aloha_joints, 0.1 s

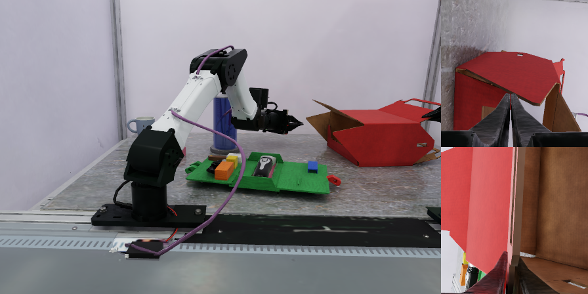R joints -37 108 64 -9 -73 19, 387 -387 139, 71 67 -22, 7 -38 -92, 3. L joints -25 148 98 40 20 -87, 562 -62 80, 69 -71 -15, 11 -11 99, 0. Camera -551 157 300, 96 4 -26, 4 -100 0
[-0.441, 2.575, 1.714, 0.703, 0.354, -1.515, 0.00, -0.648, 1.892, 1.110, -0.151, -1.282, 0.325, 0.03]

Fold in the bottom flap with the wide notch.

[-0.433, 2.644, 1.843, 0.671, 0.436, -1.507, 0.00, -0.648, 1.892, 1.110, -0.151, -1.282, 0.325, 0.00]
